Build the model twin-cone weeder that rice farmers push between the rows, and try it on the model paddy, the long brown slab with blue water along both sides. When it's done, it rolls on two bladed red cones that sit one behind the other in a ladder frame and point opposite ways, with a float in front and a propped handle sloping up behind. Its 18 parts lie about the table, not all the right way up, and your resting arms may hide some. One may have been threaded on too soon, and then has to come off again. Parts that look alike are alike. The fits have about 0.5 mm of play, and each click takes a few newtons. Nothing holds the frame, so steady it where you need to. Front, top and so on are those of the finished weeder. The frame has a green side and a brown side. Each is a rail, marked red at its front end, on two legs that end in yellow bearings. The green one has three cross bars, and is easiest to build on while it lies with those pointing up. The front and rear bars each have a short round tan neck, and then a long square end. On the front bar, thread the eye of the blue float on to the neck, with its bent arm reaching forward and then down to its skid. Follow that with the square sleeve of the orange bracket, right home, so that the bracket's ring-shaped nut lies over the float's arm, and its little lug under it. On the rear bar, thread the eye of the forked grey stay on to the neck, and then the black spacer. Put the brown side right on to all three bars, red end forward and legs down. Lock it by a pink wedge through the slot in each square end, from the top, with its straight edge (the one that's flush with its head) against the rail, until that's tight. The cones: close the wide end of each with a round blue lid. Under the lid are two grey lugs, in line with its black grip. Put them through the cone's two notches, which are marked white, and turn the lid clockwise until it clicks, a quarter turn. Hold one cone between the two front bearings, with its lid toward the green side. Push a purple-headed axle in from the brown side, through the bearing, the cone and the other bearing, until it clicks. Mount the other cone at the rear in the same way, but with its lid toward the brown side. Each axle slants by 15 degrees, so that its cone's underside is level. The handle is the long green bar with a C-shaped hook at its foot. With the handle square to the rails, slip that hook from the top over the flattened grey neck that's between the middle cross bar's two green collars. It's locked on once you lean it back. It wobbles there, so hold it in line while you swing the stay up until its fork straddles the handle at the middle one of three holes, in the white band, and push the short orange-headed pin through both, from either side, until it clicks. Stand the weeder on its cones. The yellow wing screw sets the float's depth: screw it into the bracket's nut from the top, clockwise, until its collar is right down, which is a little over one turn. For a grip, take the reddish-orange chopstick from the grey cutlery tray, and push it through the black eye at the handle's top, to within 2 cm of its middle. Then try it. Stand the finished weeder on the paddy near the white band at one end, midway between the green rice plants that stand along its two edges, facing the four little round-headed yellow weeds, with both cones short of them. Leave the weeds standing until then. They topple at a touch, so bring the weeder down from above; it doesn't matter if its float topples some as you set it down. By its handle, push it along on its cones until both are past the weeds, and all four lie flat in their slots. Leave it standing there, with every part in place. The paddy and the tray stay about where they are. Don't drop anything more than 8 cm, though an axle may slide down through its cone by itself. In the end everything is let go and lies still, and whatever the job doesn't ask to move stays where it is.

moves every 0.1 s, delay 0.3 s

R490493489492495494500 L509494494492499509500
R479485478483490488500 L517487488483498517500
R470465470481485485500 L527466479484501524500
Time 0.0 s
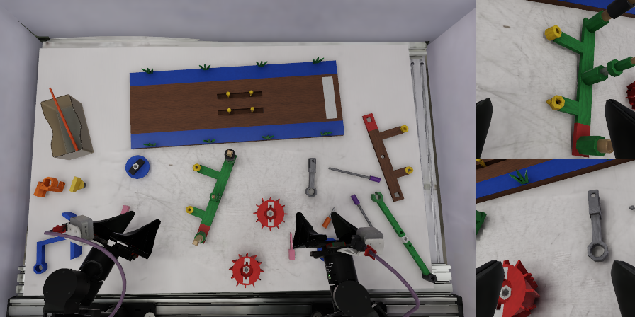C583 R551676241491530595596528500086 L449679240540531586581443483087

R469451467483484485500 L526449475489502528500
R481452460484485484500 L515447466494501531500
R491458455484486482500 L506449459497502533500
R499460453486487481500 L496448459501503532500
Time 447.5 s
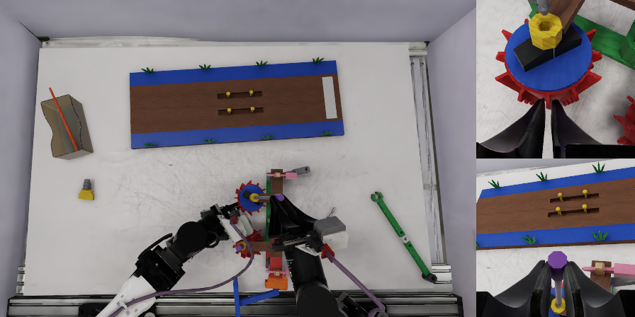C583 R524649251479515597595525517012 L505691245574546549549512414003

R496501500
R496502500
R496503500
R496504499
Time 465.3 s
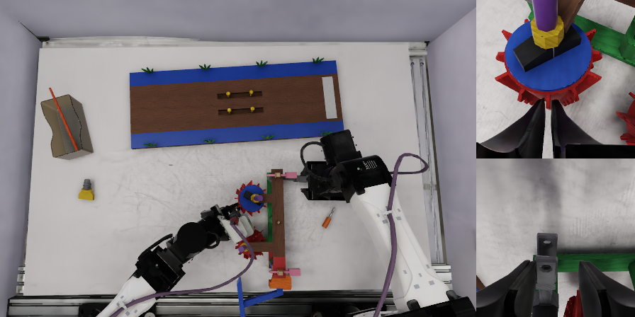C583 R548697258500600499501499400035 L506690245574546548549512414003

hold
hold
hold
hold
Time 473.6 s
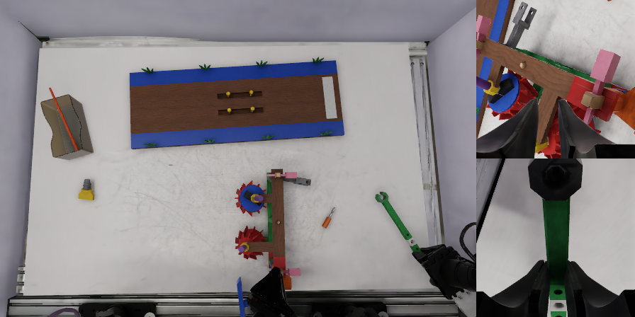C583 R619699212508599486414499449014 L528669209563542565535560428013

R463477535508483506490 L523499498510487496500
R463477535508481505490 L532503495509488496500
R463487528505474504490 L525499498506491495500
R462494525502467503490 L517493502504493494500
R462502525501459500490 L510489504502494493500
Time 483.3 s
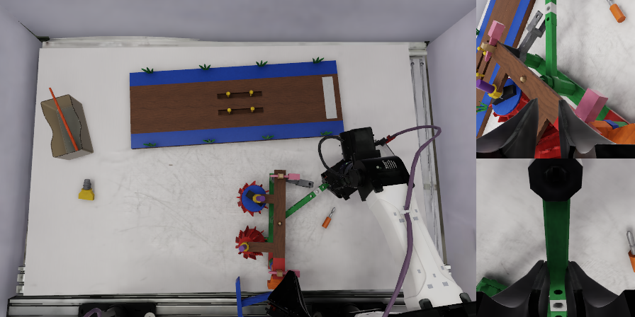C583 R564697260512599508561499421014 L536670208555533577545566440013

R496505504499498503490
R496505504499498503490
R496505504499498503490
R497504503
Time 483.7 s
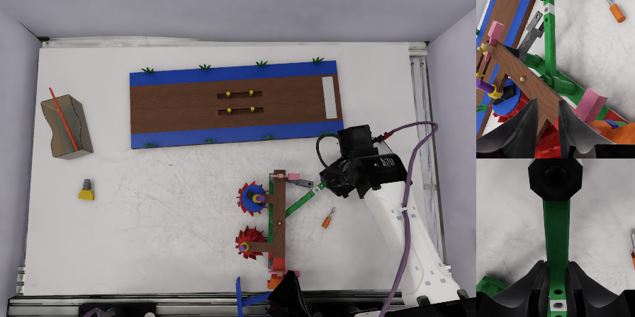C583 R563697260512599509562499422014 L536670208555533577545566440013

R498503502
R499502501
R500502501
hold
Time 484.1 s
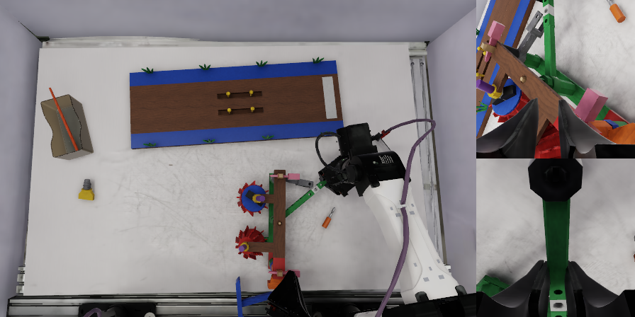C583 R562698261511599508564499423014 L536670208555533577545566440013

hold
hold
hold
hold
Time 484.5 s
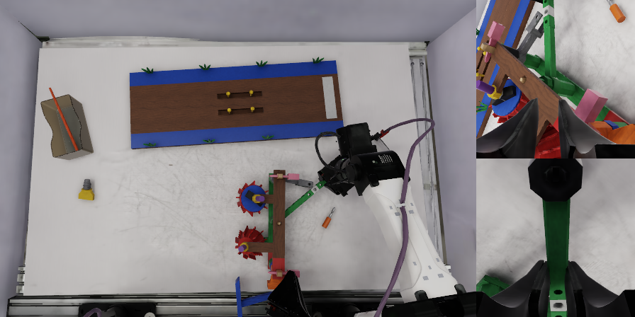C583 R562698261510599508564500423014 L536670208555533577545566440013

R500502500500501501490 L499501524494504503500
R501504499499501503490 L497501547488507505500
R501505498498501503490 L488496569485507505506
R502505497498500502490 L481488580484506502506
R500503498498499501490 L475483571484507499509
R498502499499497501490 L472482563484509497505
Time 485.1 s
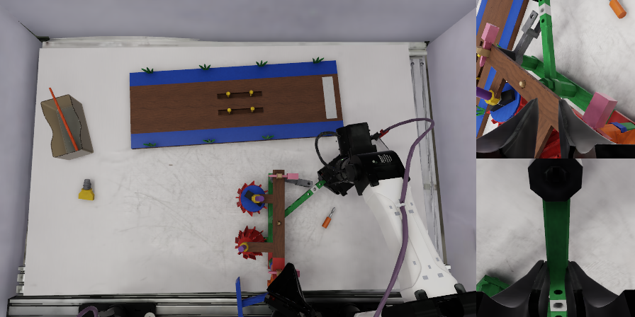C583 R562699261509599508564500423014 L534671220554541574542563434014

R497501501499495500490 L465481557484510496508
R495501504499493500490 L459480554485509494505
R494500505499492500490 L459477545488510492506
R495499506499492499490 L463474536490511490500
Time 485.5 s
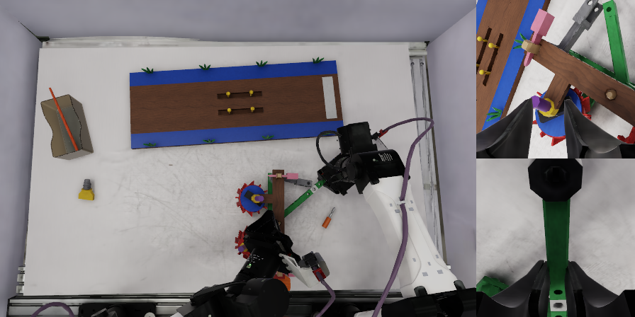C583 R562700262507600507565501424014 L521665245555550568545551426023

R494497506500492499490 L481482522489517488505
R492497507500491498490 L496490514487523486500
R492497507501491498490 L526508503484533483500
R492497507500491498490 L550524496482541481500
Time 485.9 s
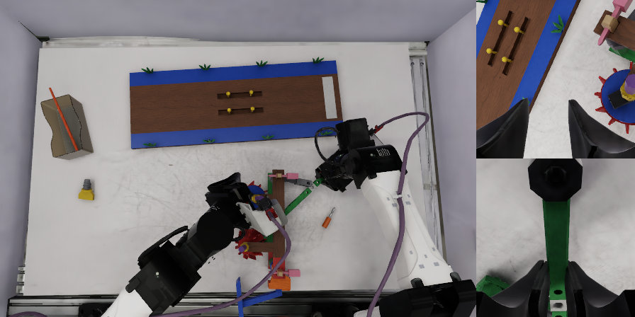C583 R560700263505600506568501427014 L505658261560551562547539421029

R495498504500494499490 L561544489480545481500
R497498502500496499490 L559553484479546481500
R499498500 L541545487482537483500
R499498500 L528530493487528484500
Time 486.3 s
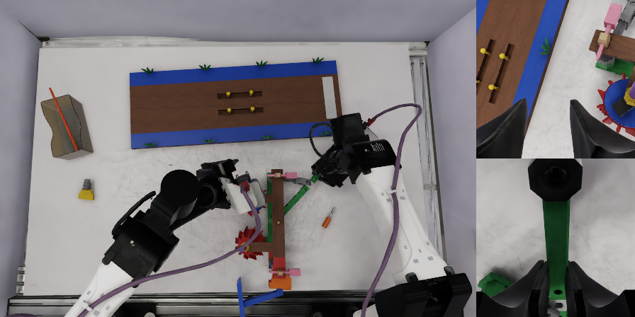C583 R558700266505600507574501432014 L511662264581548534528519406031

R499498500 L517511497494518487500
R500498500 L511499498498512490500
R500498500 L508495499500508493500
R499498499 L506496501500506495500
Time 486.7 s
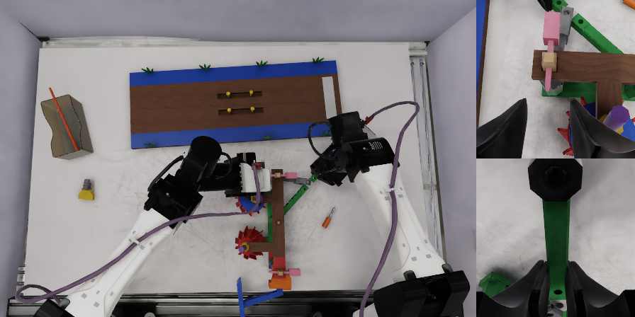C583 R558700266505600507574501433014 L520677262591541503503499400031

L504500501500504496500
L503503501499503497500
L502506502499502498500
R501499498 L501507502
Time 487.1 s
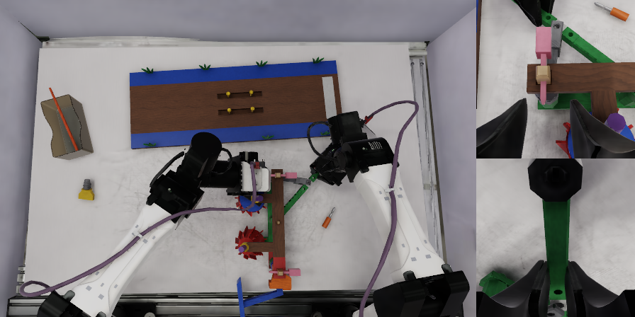C583 R557700266505600508575501433014 L522675261593537499499500400031

R501499498 L500505501
R501499498
R501499498 L500498500
L500498500
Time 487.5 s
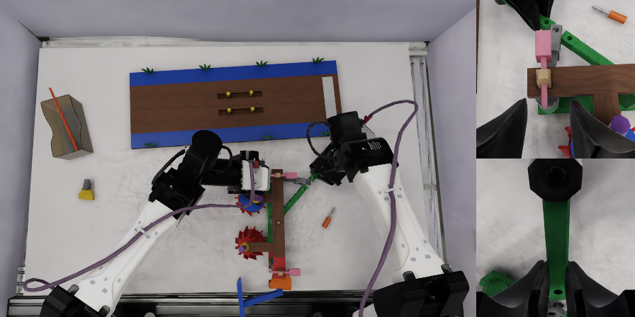C583 R557700266505600508575501434014 L522676261593535496497499400031

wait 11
R500499500499499499490 L505501501500498500500
R499500500499498499490 L509502503501497500500
R498500501 L512503504501496500500
R497501502 L512504505501496500500
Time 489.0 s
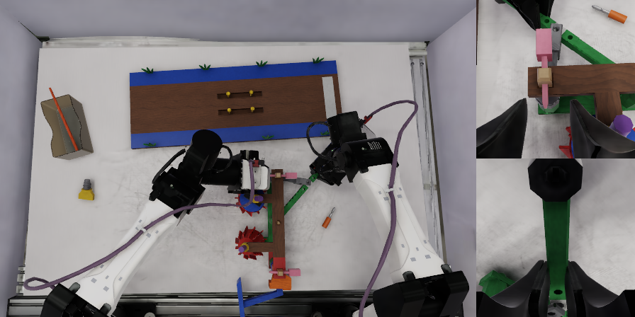C583 R557700266505600507575501434014 L522676261594535496497499400031

R497502503499498501490 L514507502
R497502503499497502490 L515509500
R496502504499497502490 L515511499
R495504505499498502490 L515512499500500501500
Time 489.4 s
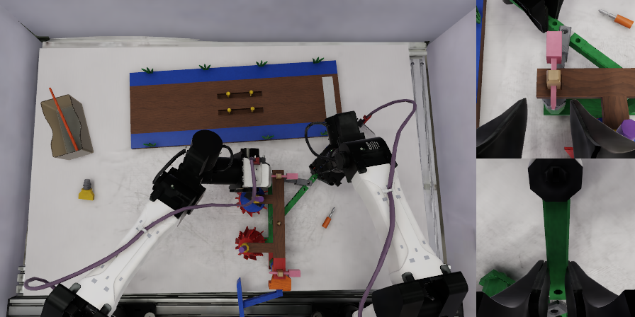C583 R557699266507599508575499434014 L523675263594534500500499400031

R495505505499498502490 L514512499
R496506505 L511510500
R497506505 L509509500
R497506505 L507508500
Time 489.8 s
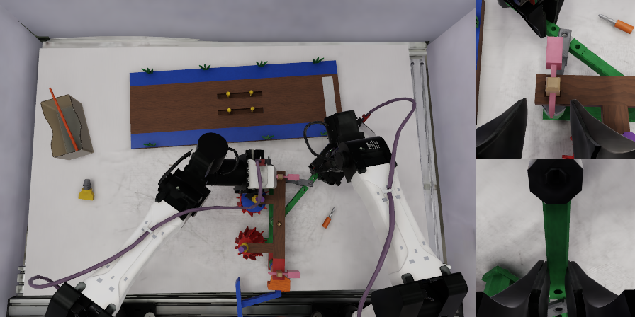C583 R557698266508599508577499436014 L526676262594534500500499400031

R497506505 L507508501
R497506504 L507508500
R497506504 L507508500
R498504503 L506508500
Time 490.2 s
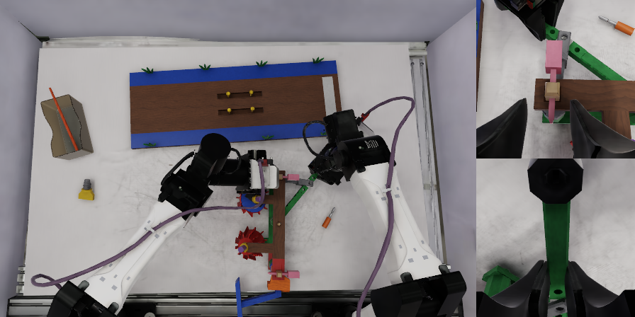C583 R557698266508599507577498436014 L527676262594534500500499400031

R498504503 L503505500
R499504503 L501501501
R500503503 L500498501
R500502503 L500498501
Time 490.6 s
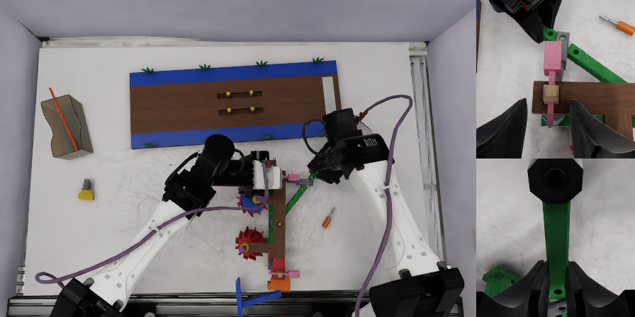C583 R556699267507600507578499437014 L528678262594535500500499400031

R500501503
R500501503
R501501502
hold
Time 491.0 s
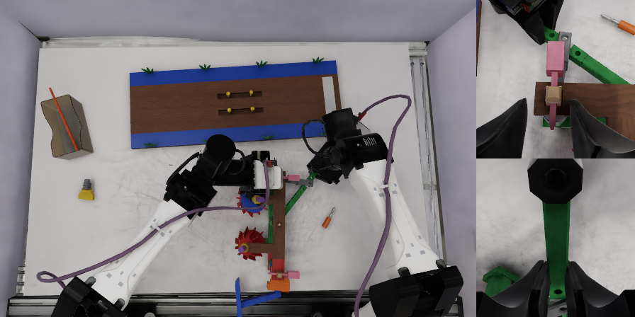C583 R556699267506600506578499438014 L529679262594535500500499400031

L501500498500502500496
L503500496500504500500
L504501496500504500469
L504504494499505501472
L502506495499504501481
L501506498500502501488
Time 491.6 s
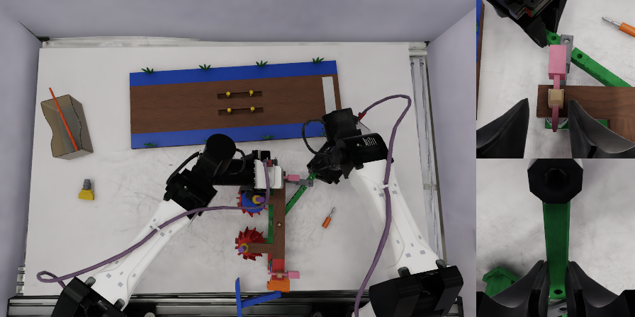C583 R556699267506600506578499438014 L529677262594534499499500400019

L501506497500502501488
L501506497500502501488
L501506497
L501506497
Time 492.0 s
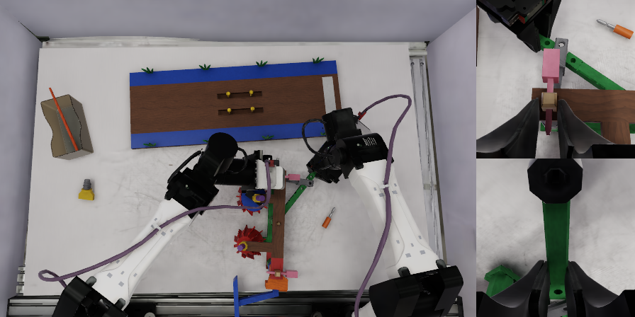C583 R556699267506600507578500437014 L530677262594534498498499400012

L500506497
L500506498
L500506498
L500506498
L499506498
L499506498
